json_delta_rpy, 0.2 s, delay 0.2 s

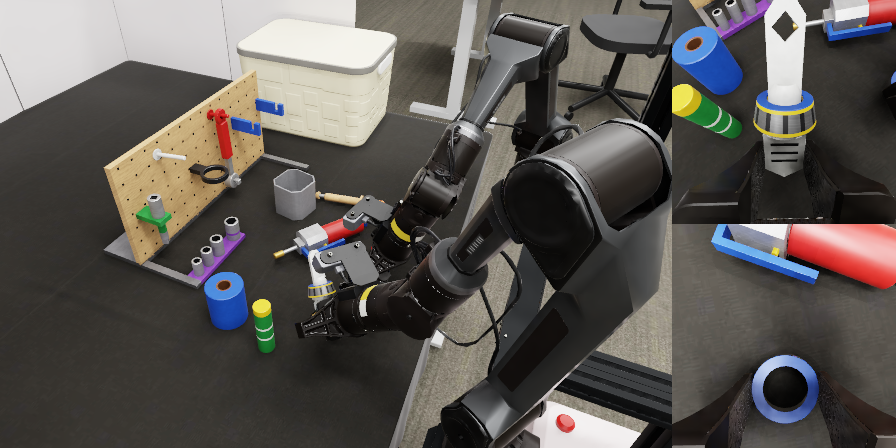R 218 13 16, 36 -9 -93, -26 -97 0, 52. L 238 180 68, 63 -29 -72, -58 -80 -18, 30. Camera 50 620 639, 29 -71 -64, -93 -38 1

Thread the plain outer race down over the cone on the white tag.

{"right": {"position": {"x": 2.0, "y": -3.2, "z": 24.9}, "rotation": {"roll": 2.3, "pitch": 2.3, "yaw": -2.7}, "grip": 0.11}, "left": {"grip": 0.00}}
